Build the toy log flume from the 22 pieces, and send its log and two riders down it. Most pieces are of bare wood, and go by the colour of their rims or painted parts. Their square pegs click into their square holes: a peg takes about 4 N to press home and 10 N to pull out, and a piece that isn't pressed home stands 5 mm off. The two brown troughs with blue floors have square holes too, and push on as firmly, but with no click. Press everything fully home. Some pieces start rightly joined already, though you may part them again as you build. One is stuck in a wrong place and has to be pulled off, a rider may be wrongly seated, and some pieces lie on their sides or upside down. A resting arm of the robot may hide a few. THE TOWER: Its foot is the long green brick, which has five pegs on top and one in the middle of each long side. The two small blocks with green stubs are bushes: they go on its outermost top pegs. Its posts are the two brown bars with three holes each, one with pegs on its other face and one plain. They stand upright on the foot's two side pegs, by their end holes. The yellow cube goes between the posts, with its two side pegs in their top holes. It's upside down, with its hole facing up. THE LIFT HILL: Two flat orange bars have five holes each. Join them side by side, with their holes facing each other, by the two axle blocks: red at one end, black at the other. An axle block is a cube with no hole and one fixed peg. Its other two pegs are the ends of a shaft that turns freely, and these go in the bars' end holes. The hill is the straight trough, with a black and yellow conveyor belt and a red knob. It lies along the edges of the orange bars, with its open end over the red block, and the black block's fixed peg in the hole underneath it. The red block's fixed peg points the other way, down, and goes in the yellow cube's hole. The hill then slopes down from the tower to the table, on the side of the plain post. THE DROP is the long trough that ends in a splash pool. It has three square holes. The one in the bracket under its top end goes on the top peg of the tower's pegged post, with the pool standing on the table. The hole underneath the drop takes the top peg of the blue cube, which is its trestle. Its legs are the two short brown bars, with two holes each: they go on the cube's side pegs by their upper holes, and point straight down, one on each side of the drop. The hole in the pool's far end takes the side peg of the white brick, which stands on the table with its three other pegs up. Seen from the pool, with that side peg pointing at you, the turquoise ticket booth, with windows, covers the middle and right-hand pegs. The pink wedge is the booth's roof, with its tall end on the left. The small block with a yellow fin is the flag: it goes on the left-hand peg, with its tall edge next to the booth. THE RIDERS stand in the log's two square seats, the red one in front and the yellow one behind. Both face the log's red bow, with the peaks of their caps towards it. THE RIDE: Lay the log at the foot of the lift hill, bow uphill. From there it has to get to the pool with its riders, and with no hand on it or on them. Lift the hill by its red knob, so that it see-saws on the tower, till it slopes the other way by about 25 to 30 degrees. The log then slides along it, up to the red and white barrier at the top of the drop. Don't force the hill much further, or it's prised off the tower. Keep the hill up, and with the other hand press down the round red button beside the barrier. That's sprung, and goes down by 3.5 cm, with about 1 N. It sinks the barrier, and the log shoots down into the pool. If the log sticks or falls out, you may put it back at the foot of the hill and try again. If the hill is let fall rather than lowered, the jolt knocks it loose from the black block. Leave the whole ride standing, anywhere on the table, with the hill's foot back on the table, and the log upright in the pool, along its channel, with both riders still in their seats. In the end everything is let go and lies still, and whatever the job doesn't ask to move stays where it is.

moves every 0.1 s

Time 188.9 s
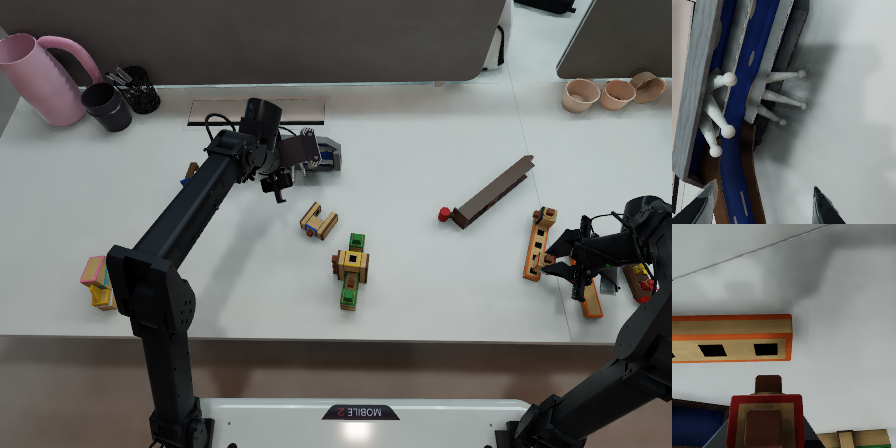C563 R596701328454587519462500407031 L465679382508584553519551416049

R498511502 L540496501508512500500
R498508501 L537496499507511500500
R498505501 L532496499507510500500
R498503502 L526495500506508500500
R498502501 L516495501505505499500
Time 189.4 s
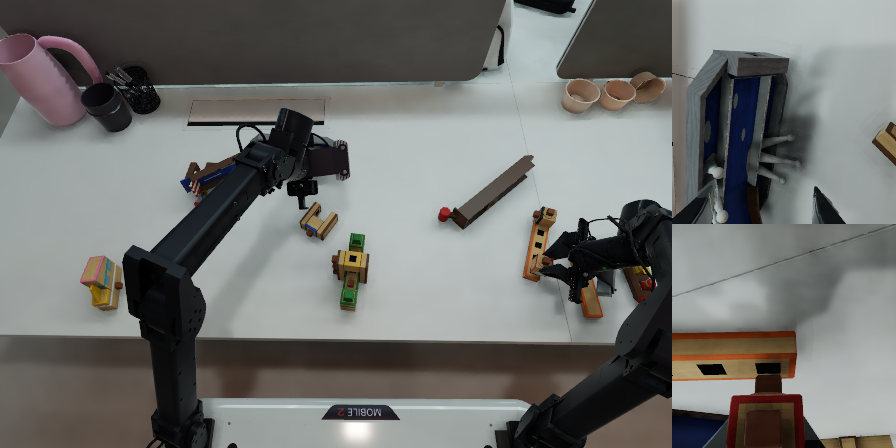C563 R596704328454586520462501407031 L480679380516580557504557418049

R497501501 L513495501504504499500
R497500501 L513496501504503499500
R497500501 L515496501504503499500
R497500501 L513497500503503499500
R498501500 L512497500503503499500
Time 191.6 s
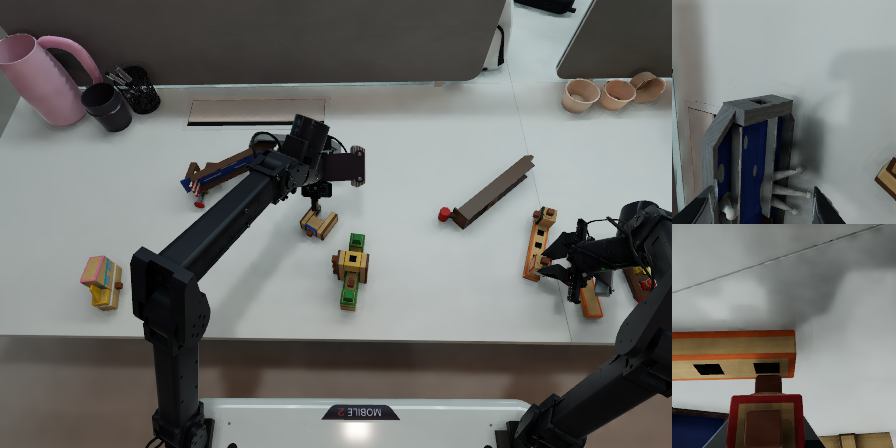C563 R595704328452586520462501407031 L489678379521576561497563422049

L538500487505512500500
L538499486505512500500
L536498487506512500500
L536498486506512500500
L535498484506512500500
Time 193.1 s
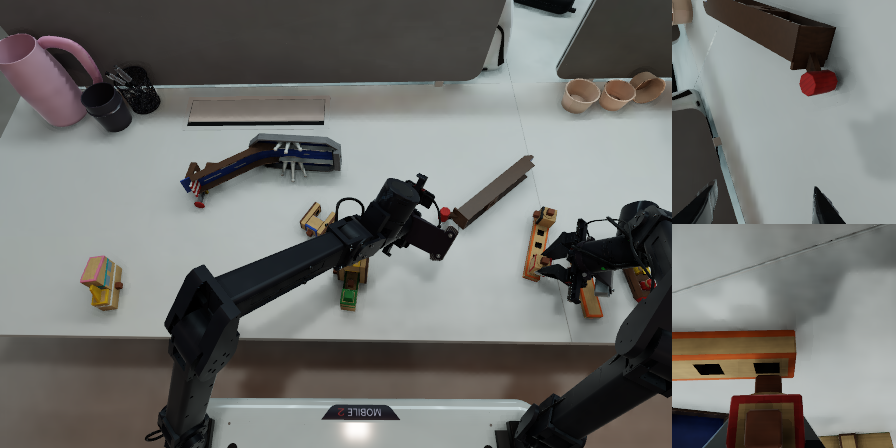C563 R595704328452586520462501407031 L539678351556558559463581455049

L529509475506511499500
L528511474506511498500
L528511473506510498500
L527511472506510498500
L526511472506510498500
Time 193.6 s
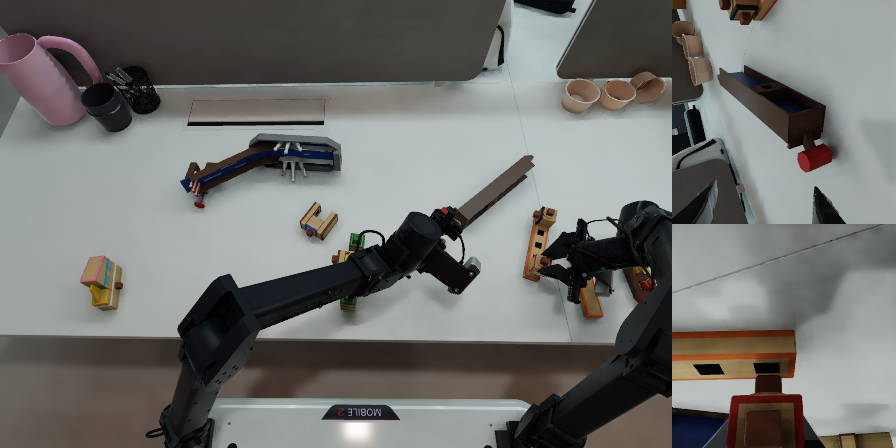C563 R595704328452586520462501407031 L551682338567551554459586469049

L523512472506510498500
L522513471507510498500
L521513469507510498500
L520513469506510497500
L516510474505508498500
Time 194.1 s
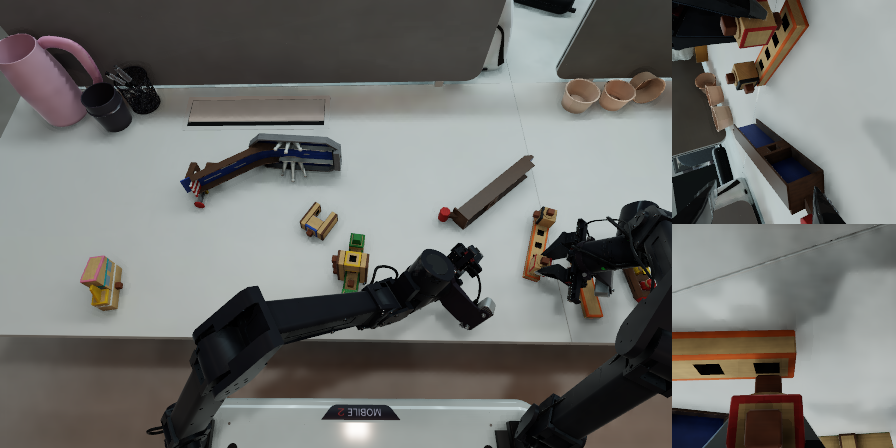C563 R595704328452586520462501407031 L561687324576544548458589484049

L512508480504506498500
L508507485503505498500
L506507488503504499500
L506507488503504499500
L506507487502504499500
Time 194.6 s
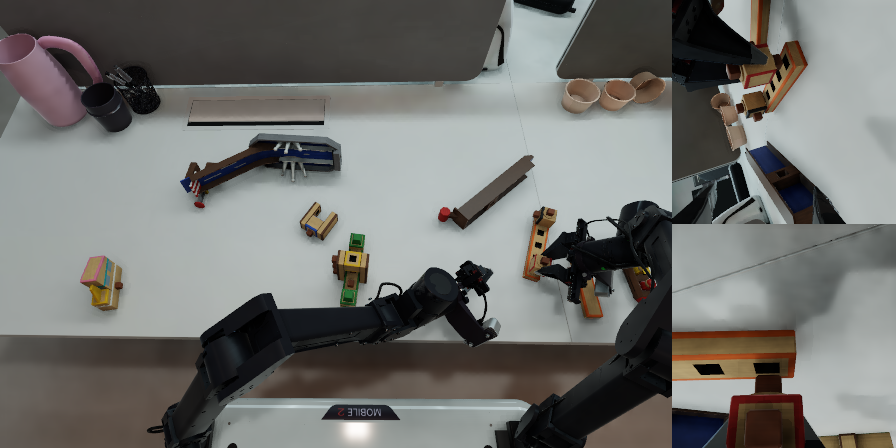C563 R595704328452586520462501407031 L564688317580540545460591491049

L505508487502504499500
L505507488502504499500
L505507487502504499500
L505507487502504499500
L505507487502504500500
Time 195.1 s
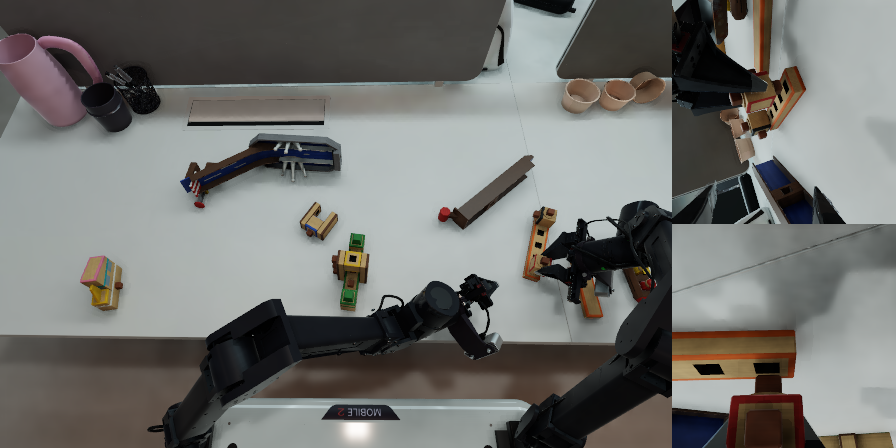C563 R595704328452586520462501407031 L566690312583537542461592496049

L504506489502503500500
L503506491
L502506492501502500500
L501507492501502500500
L501506493501502500500
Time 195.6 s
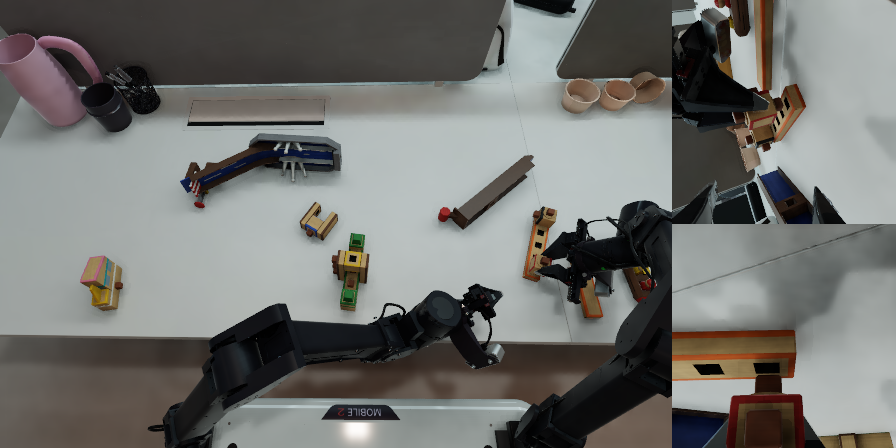C563 R595704328452586520462501407031 L567690308584536540461592499049

L501506494
L501505495501502500500
L501505497
L500505499
L500505499
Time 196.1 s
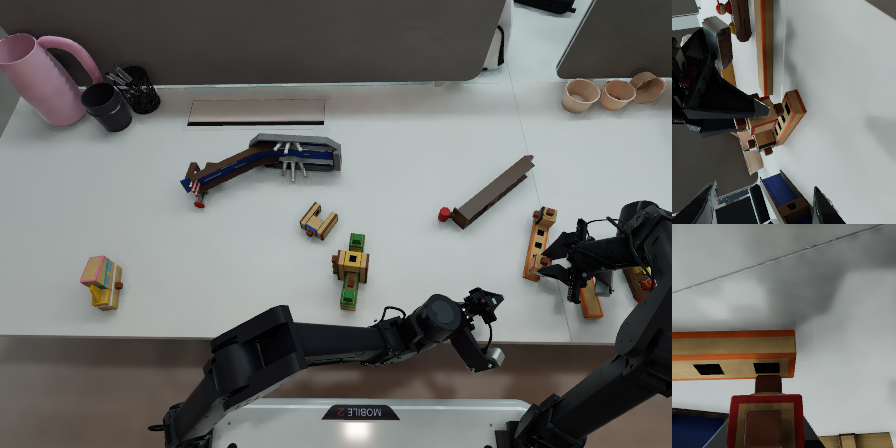C563 R595704328452586520462501407031 L568691307585535540462592500049

L500505499
L500505499
L500504499
hold
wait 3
R500501500501501501490
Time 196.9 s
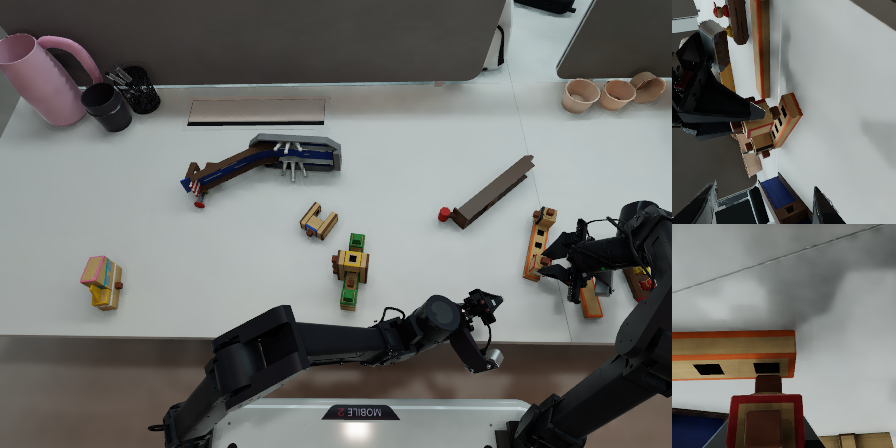C563 R595704328452585520462501407031 L568692306585535539461592501049

R500503500
R501504501
R500505501
R500505501
R500505500
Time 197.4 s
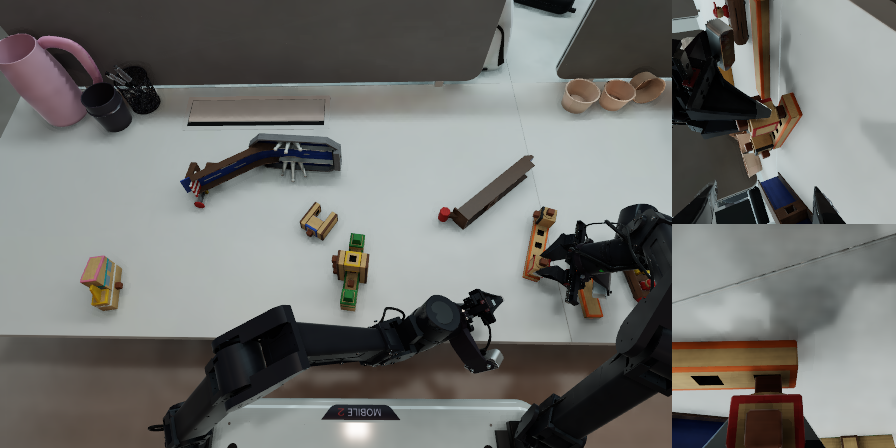C563 R595706328452585521462501408031 L568692306585535539461592501049

R500505500
R500504500
R500503500
hold
hold
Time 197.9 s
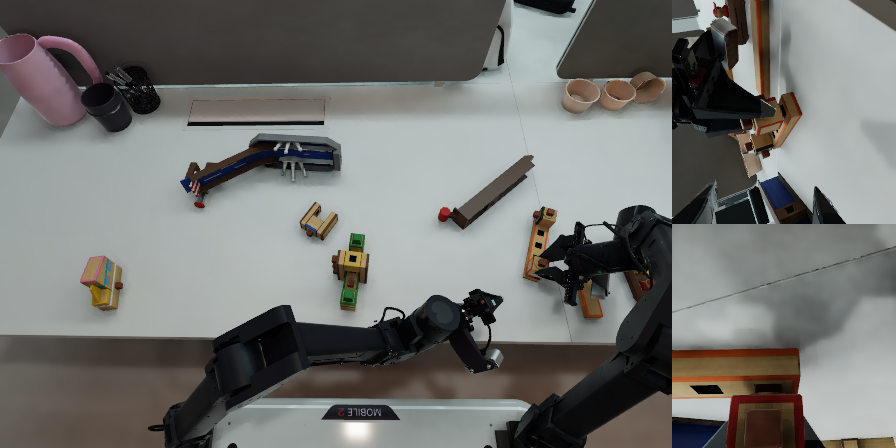C563 R595707328452585521462501408031 L568692306585535539461592501049

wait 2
R501504499
R501506498498500499490
R502509497
R503511496497500498490
R504513494496499497490
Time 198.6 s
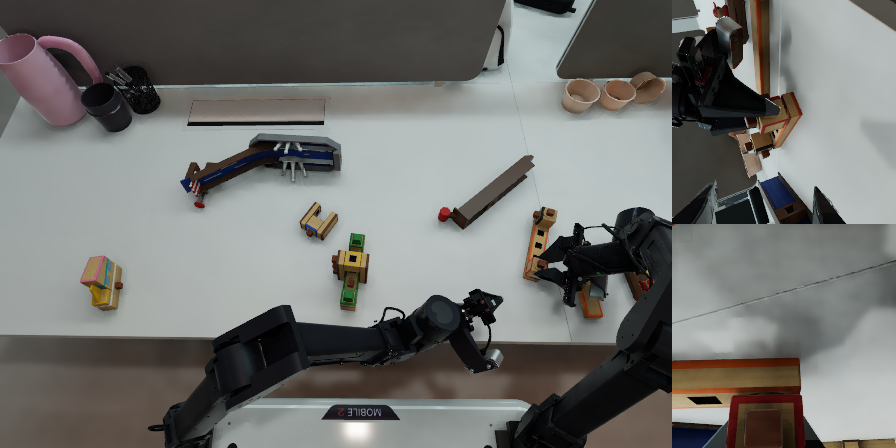C563 R595708328451584522461501408031 L568692306585535539461592501049

R504515492495499496490
R504514493495499496490
R504514493495499496490
R504514493495499496490
R504514493495499496490
R504514493495499496490
R503509495496499496490
R502505497498499497490
R501501499499499498490
R500498501501499499490
R499498501
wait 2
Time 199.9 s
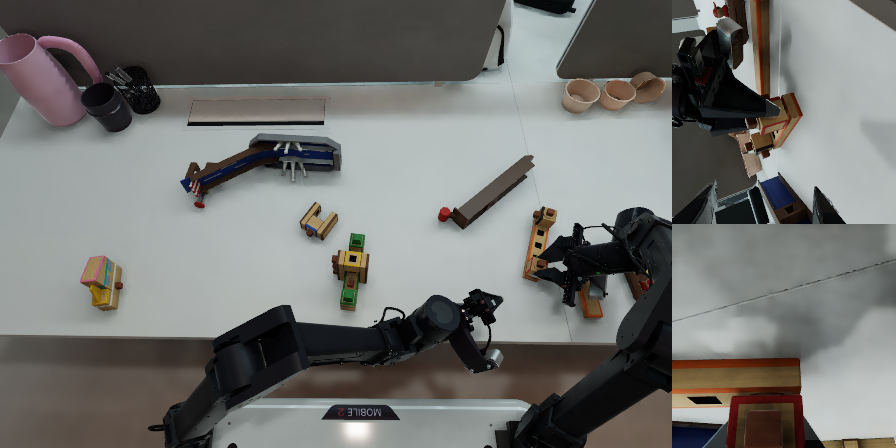C563 R595708328451584521462501408031 L568692306585535539461592501049

hold
hold
R501500500500500499519
R500500500500500501519
R500500500500500501517
hold
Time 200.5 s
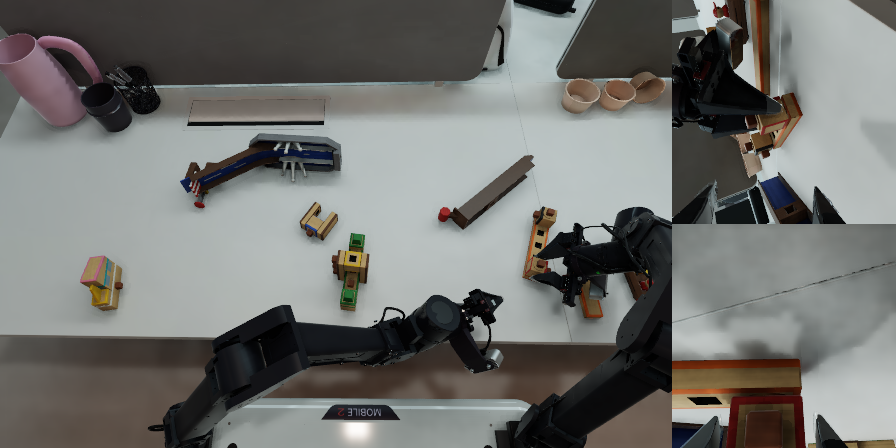C563 R595708328451585521462501408049 L568692306585535539461592501049

R502495500
R505492500
R510483497
R514477494500499500500
R516476491504494497506
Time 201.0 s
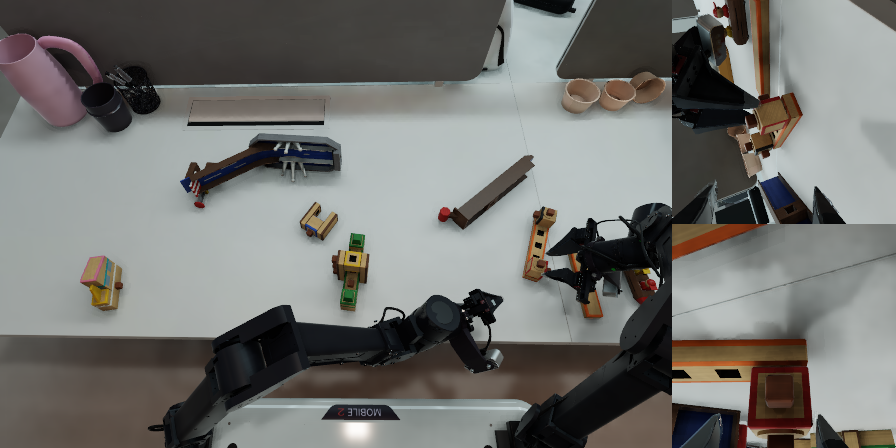C563 R600702328452585522462503407050 L568692306585535539461592501049

R516478489508489494506
R514486490511486492500
R512492492512484490500
R509497494512483490500
R508499495512483489500
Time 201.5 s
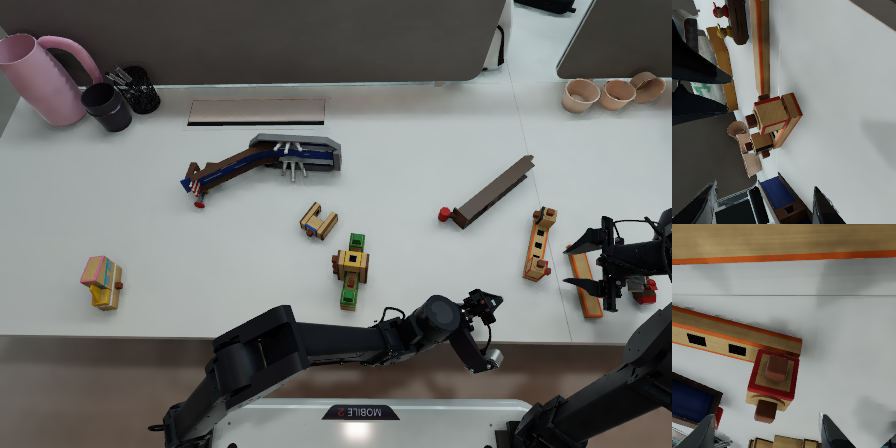C563 R606697324457586527484522404054 L568692306585535539461592501049

R508501496512484489500
R509501497512484488500
R509502497511484488500
R509502497511483488500
R509501497511483488500
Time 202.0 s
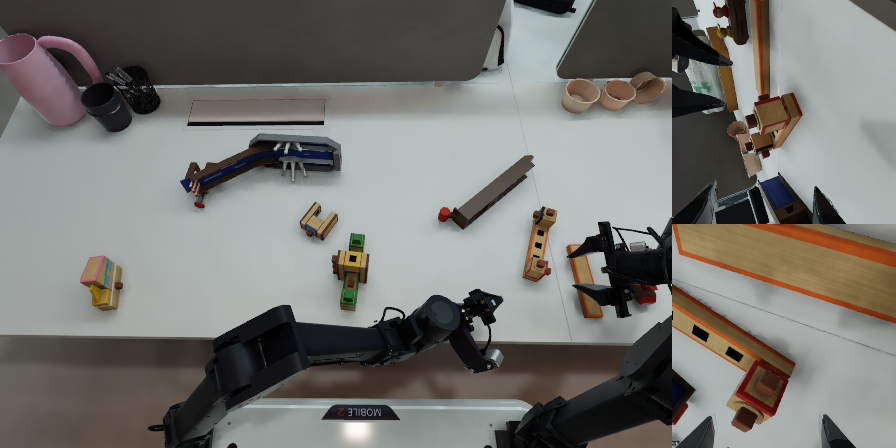C563 R609698322464588532512538409054 L568692306585535539461592501049

R509501498511483487500
R509501498511483487500
R509501498510483487500
R509501497510484486500
R509501497509484486500
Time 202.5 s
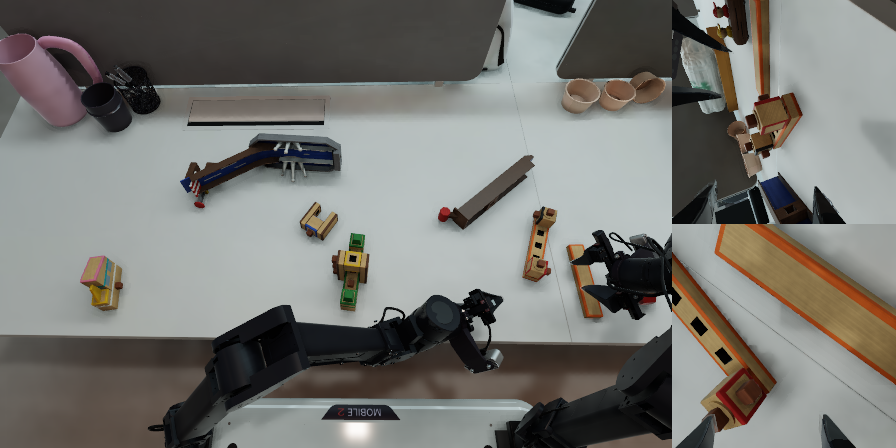C563 R612699320472588537542546422054 L568692306585535539461592501049

R509501498509483486500
R509501498509483486500
R509501498508483485500
R510500498508483485500
R510500498508483485500
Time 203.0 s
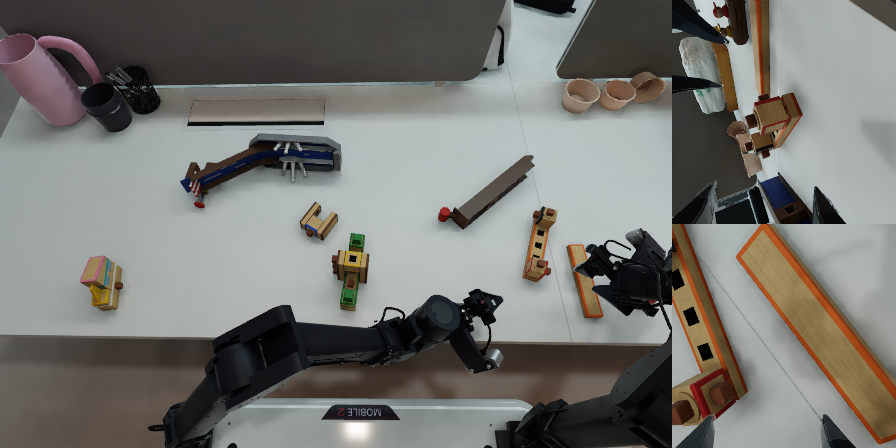C563 R616700319479588542569543442054 L568692306585535539461592501049

R509500498507483485500
R509500498507483484500
R510500498507484484500
R510500498506484484500
R510500498506484484500
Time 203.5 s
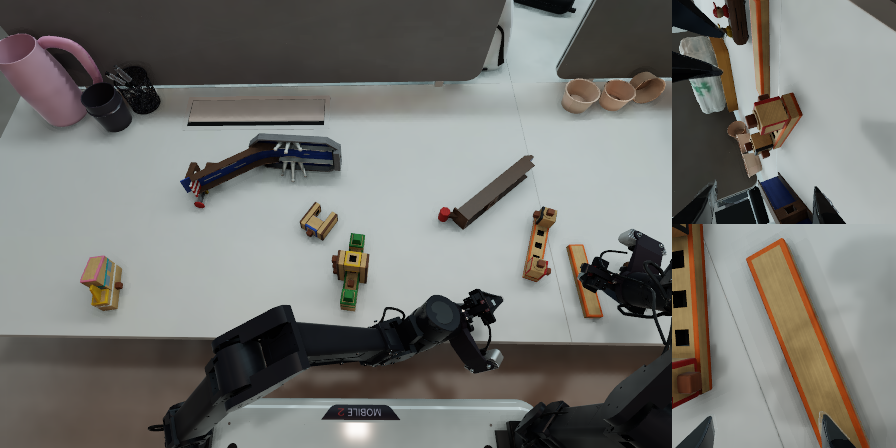C563 R619700317488588546589530465054 L568692306585535539461592501049

R509500498505483483500
R510500498505483483500
R510501499504484483500
R510502500504484483500
R508505502503487486500
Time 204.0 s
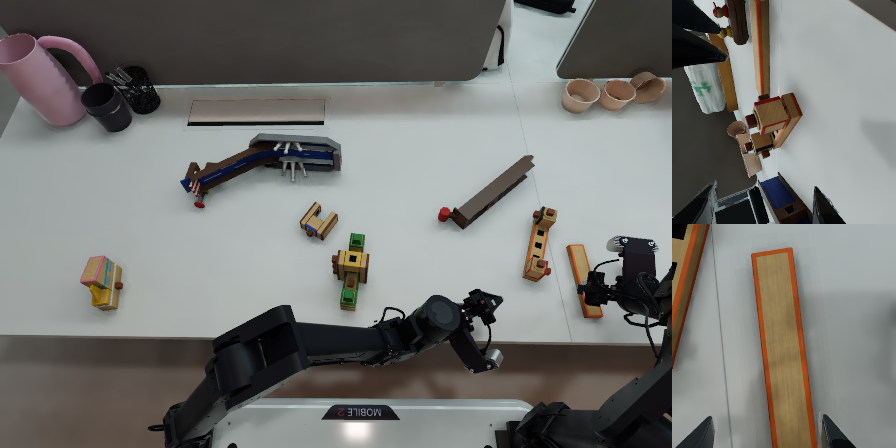C563 R623701316497587549599510490054 L568692306585535539461592501049

R507506504503490489500
R506505504502494493500
R505504506502497496500
R503506506
R502507505
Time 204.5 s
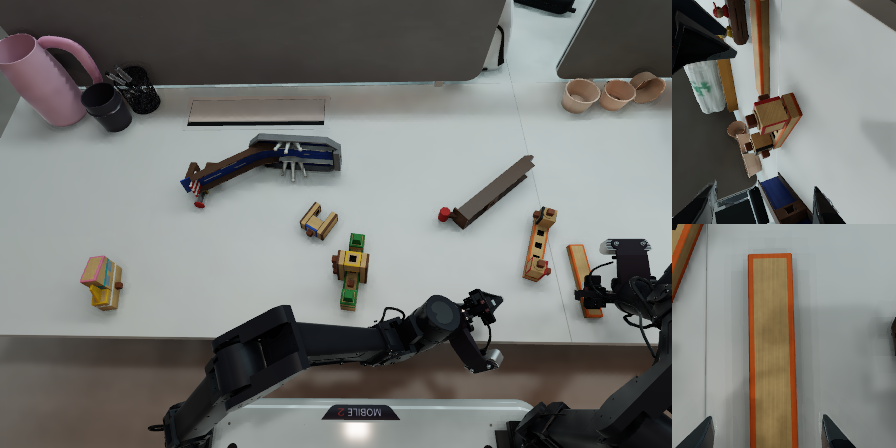C563 R624704317499586551600502497054 L568692306585535539461592501049

R502505505
R502504504
R501502503
R501501502
R502501502
R502501502
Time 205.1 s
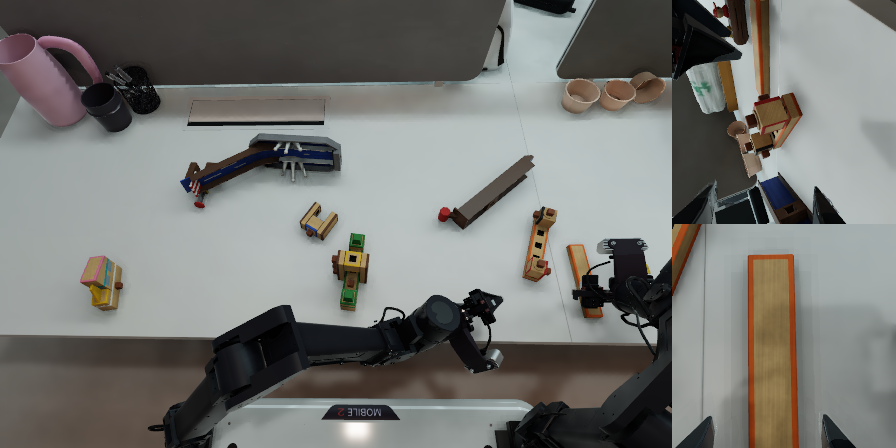C563 R624705318500586551600502498055 L568692306585535539461592501049

R502500502
hold
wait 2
R500502502
R500503503
R500506504
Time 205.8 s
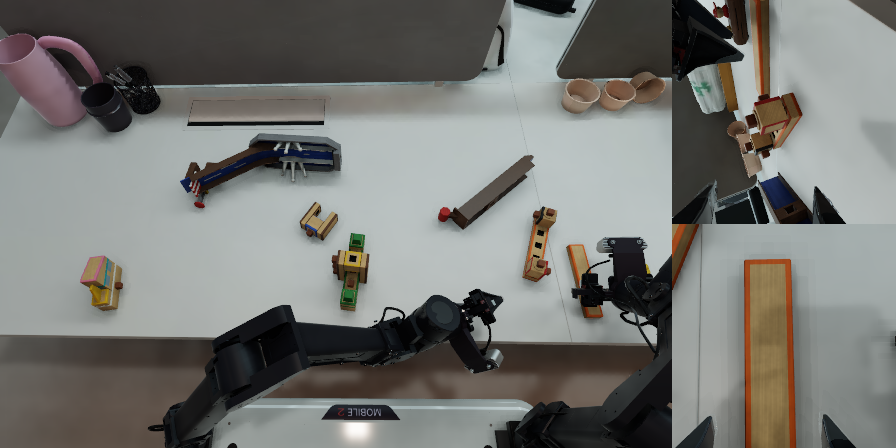C563 R625705319500586551600502497055 L568692306585535539461592501049

R500509505
R500511506
R500511507
R500510506
R501509505
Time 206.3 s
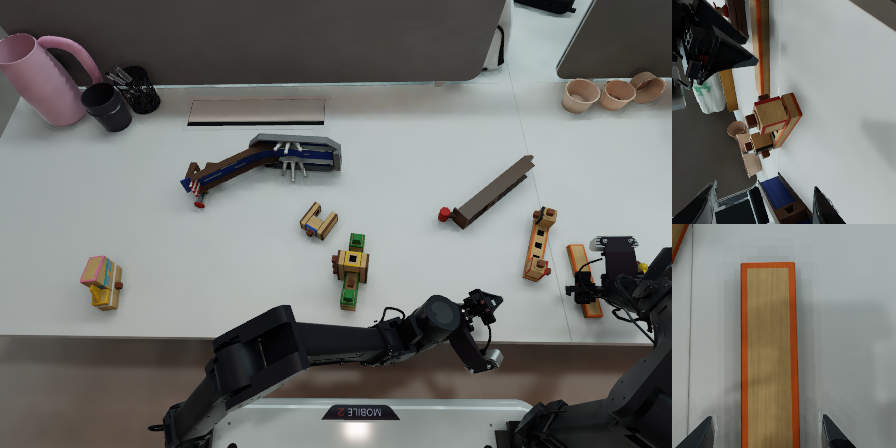C563 R625710322500586551600502497055 L568692306585535539461592501049

R501506503
R500506503
R500506504
R500507504
R500504502
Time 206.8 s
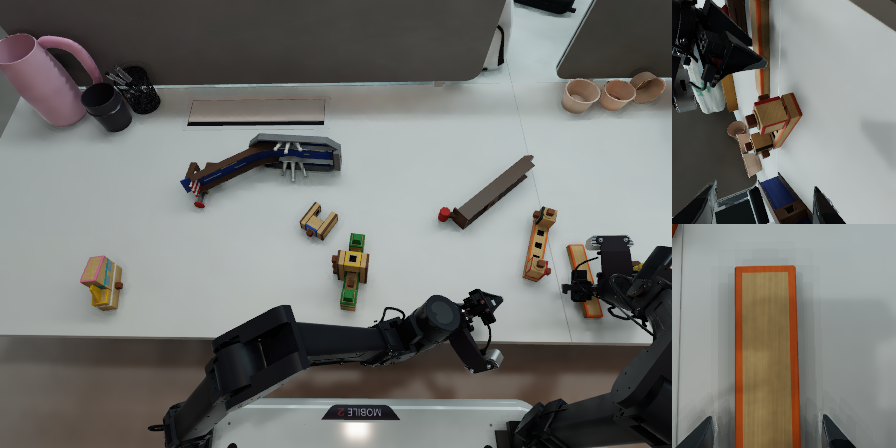C563 R625713324500586551600502497055 L568692306585535539461592501049

R500504502
R500505502
R500504501
hold
R500500499500500500460
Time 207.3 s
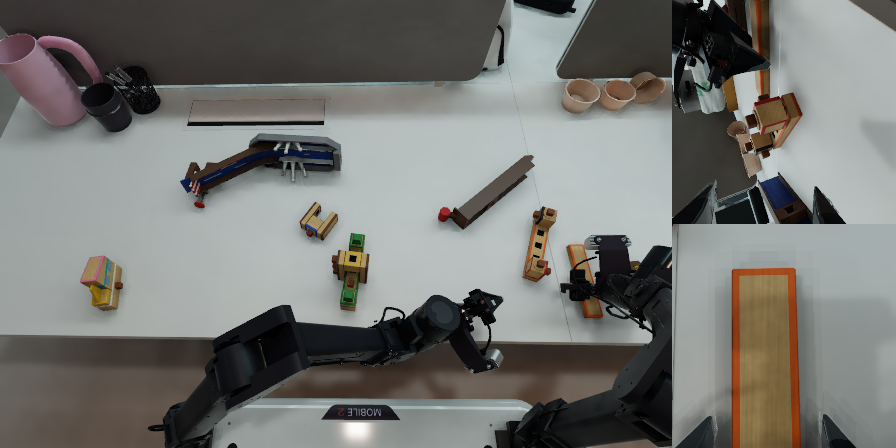C563 R625714324500586551600502497048 L568692306585535539461592501049

R500501499500500500460
R500501500500499500460
R500500500500499500469
R499500500500499500469
R499500500500500500469
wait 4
R500495500
R500490500
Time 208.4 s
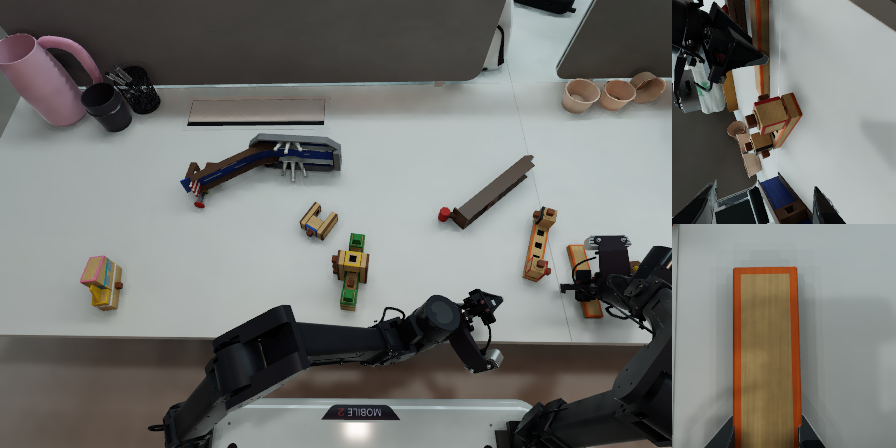C563 R625714324500586551600502497031 L568692306585535539461592501049

R498478504499501500490
R496468508499503500490
R489468515498507501490
R483473519497511502490
R479478522497514502490
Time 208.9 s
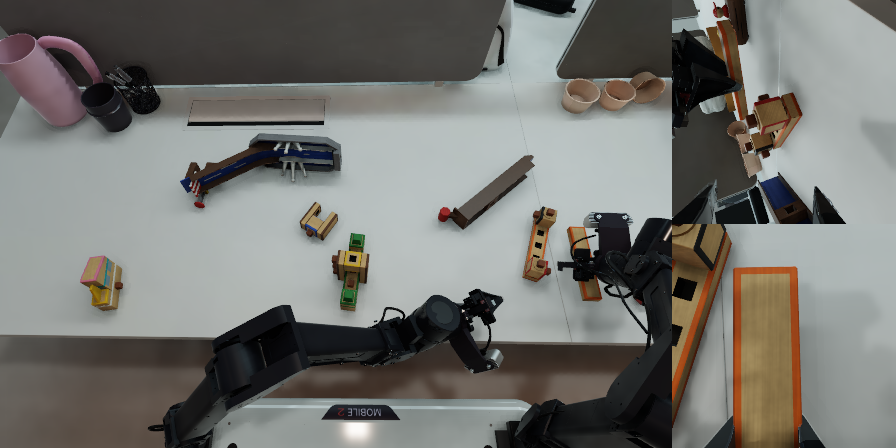C563 R620702331503587549600502491031 L568692306585535539461592501049

R480480521498515501490
R484484516500513500490
R489487512501511500490
R493489509501509500490
R494490509501507500490
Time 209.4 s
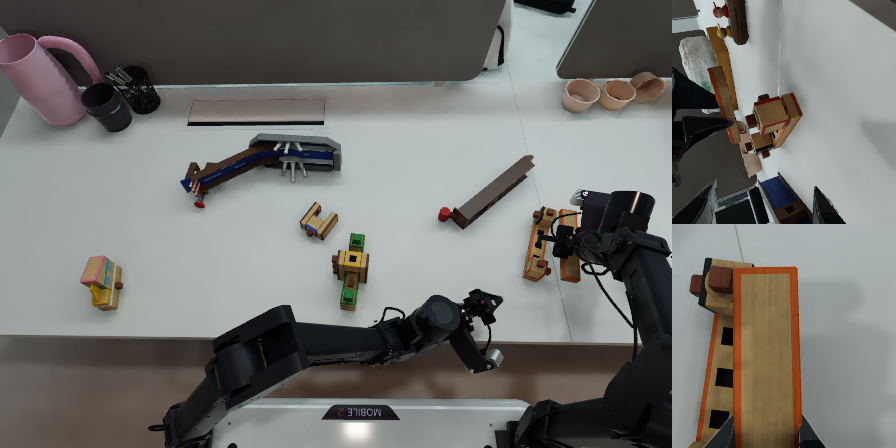C563 R612697337510588547597502476031 L568692306585535539461592501049

R493491508501506500490
R493492507501506500490
R493493507501506500490
R494493507501506499490
R494493508501506499490
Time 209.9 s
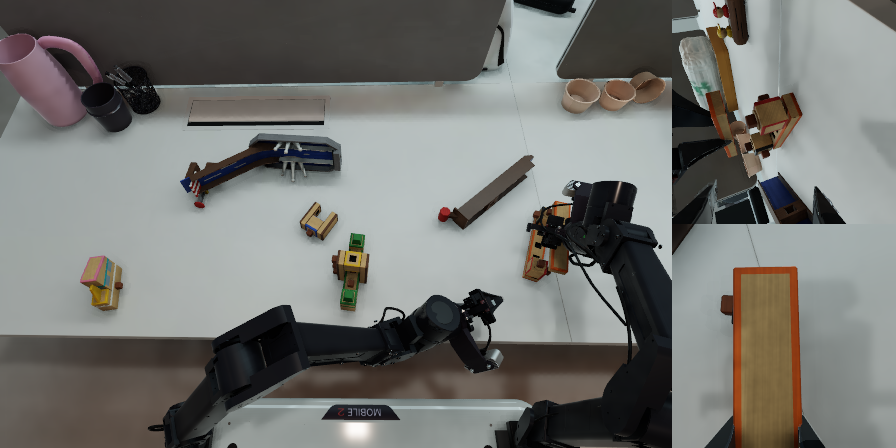C563 R608695341512587548595503470031 L568692306585535539461592501049

R493493508502506499490
R493497507502506500490
R495499506502505500490
R498499506502504499490
R501501504502503499490
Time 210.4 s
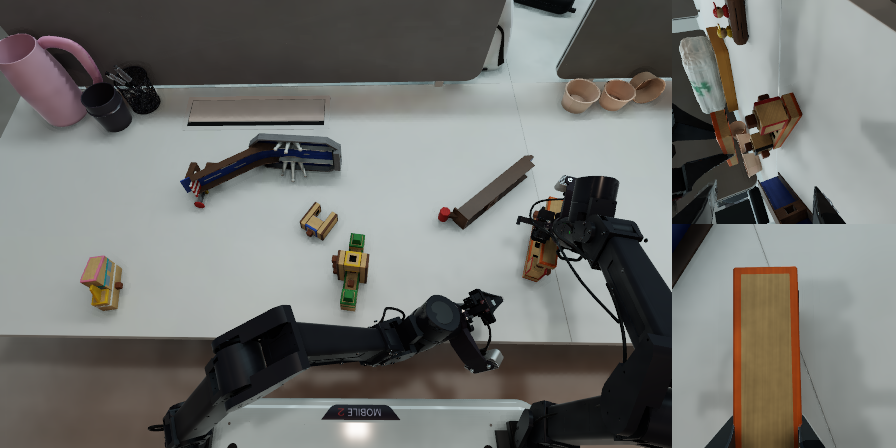C563 R604694343515586548594503465031 L568692306585535539461592501049

R502504502
R503506502
R503504502
R502502502
R502500502
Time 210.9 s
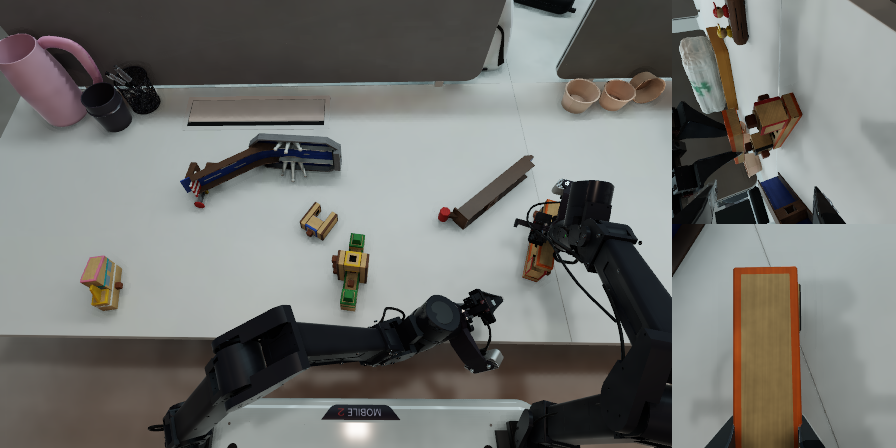C563 R604697343515586548593504465031 L568692306585535539461592501049

R503499502
R503498502
R502498502
R502498501
R503498501
R502498501
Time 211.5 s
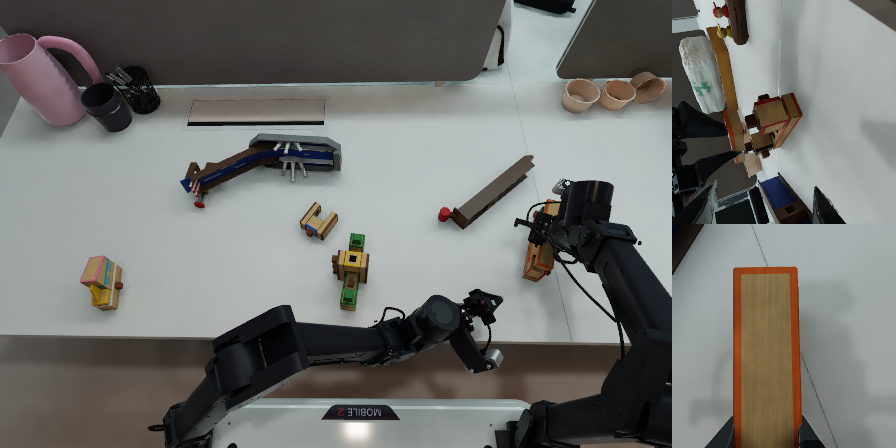C563 R604697343516586549593503464031 L568692306585535539461592501049

R501498501
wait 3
R500500500
R500501498500500499490
R500502498
R500504498500500498490
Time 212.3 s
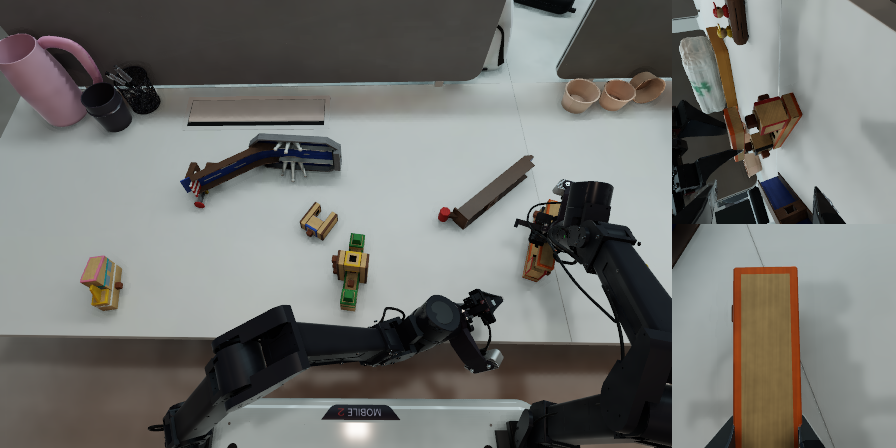C563 R605698343517586549593502463031 L568692306585535539461592501049

R500505499
R500505499
R500505499
R499505499
R499505499
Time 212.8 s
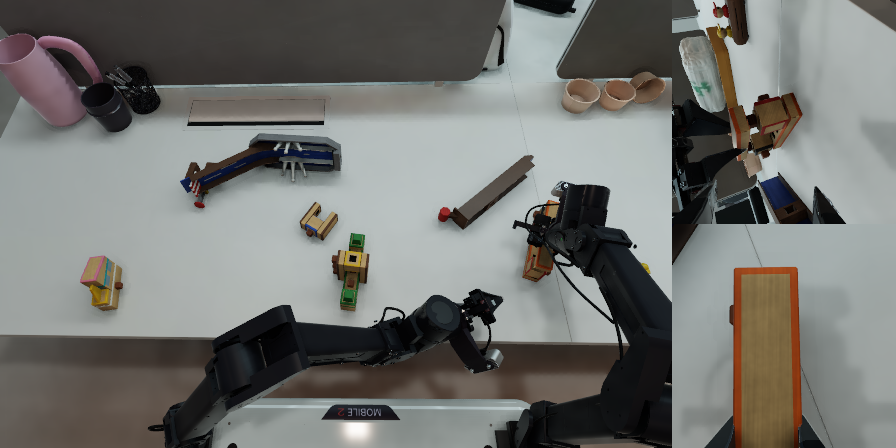C563 R605699343518585550593502463031 L568692306585535539461592501049

R499505498
R499505497
R500504497
R500504498
R499503498
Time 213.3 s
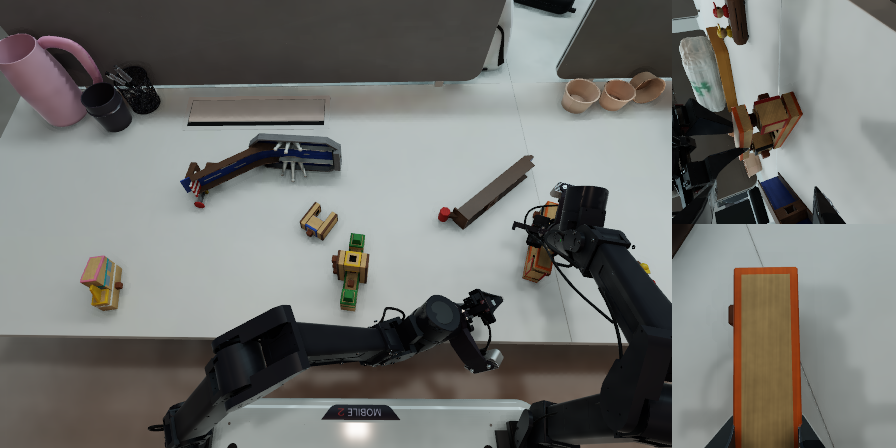C563 R605700343518585549593501463031 L568692306585535539461592501049

R499502498
hold
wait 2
R498510494496500501490
R497519488492500503490
R496520487492500503490
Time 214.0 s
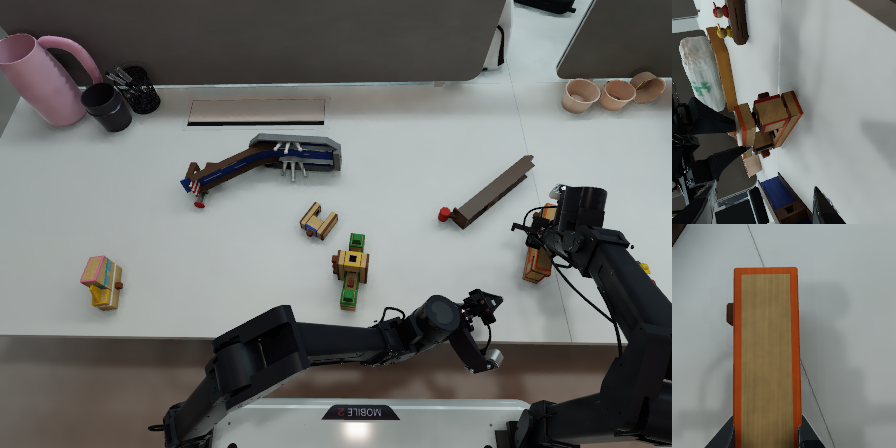C563 R605701343518586548593501463031 L568692306585535539461592501049

R495522486492499503490
R494527479489499503490
R492533473486499504490
R493532474486500504490
R493529476487500504490
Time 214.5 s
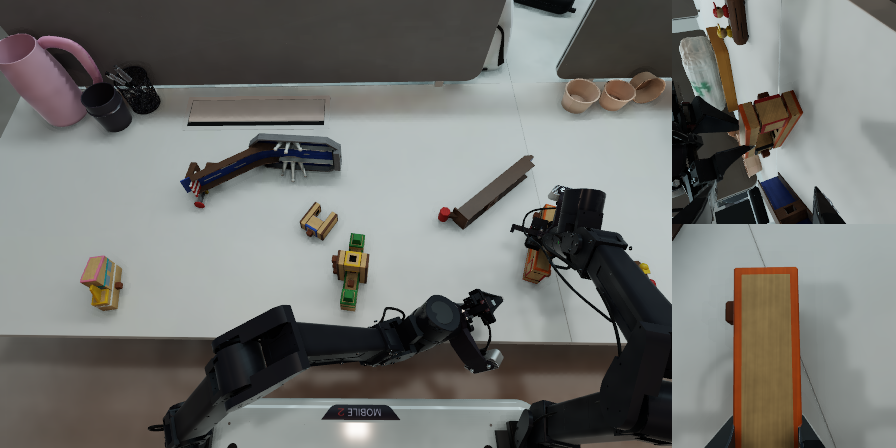C563 R605702343518585549593501463031 L568692306585535539461592501049

R493527476487500504490
R493527476487500504490
R496519484491500503490
R498510491495500501490
R499502498498500500490
R501496503501500500490
R501497502
R500498502
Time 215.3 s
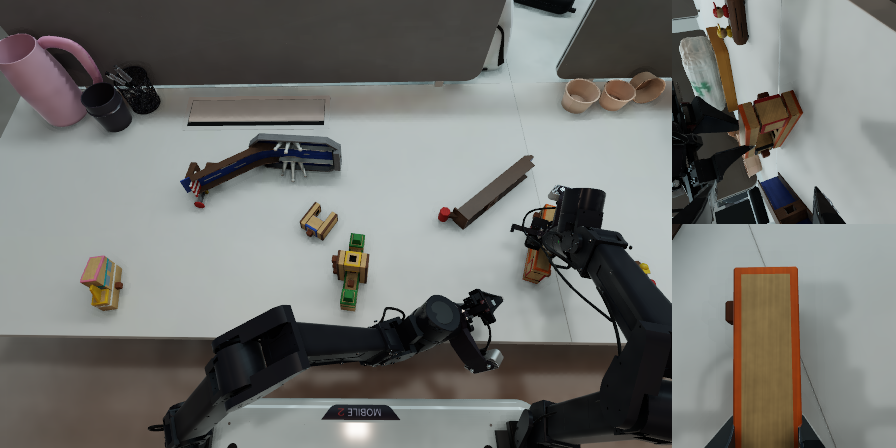C563 R605702343518586548593501463031 L568692306585535539461592501049

R500498502
R500498502
R500499502
R500499502
R500499502
R500499501
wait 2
L498498505499499500500
L495496509499498500500
L489492518498496501500
L485486525497494501500
L481483530496492500500
